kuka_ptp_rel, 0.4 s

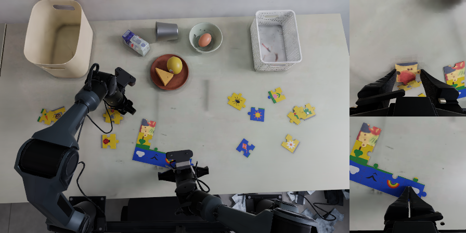R joints 76 106 -46 -40 32 103, 156 -20 16, 38 6 -92, 10 -99 -2, 0. L joints -14 122 -79 -1 55 23, 377 204 25, -1 1 -100, -60 -80 0, 62. Camera 156 7 834, 21 -1 -98, -1 -100 0

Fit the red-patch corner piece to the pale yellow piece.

L: PTP_REL {A1 -0.80, A2 3.37, A3 -6.84, A4 -0.42, A5 3.14, A6 -0.82}
L: GRIP(59.9)
